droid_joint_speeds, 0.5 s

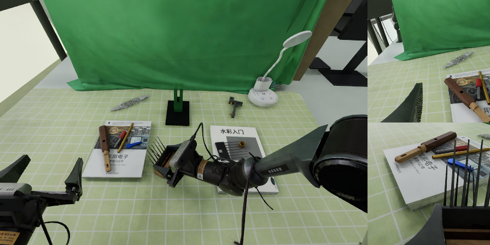R joints 47 119 -43 -19 -53 4, 282 87 50, 43 84 -33, 90 -44 2, 73. L joints 4 -2 1 0 9 13, 183 315 182, 99 8 -8, 6 -98 -18, 100. Camera 13 38 515, 67 -2 -74, 1 -100 4

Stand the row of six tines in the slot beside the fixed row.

[0.00, 0.00, 0.01, 0.00, 0.00, 0.00, 0.68, 0.00, 0.00, 0.00, 0.00, 0.00, 0.00, 0.00]
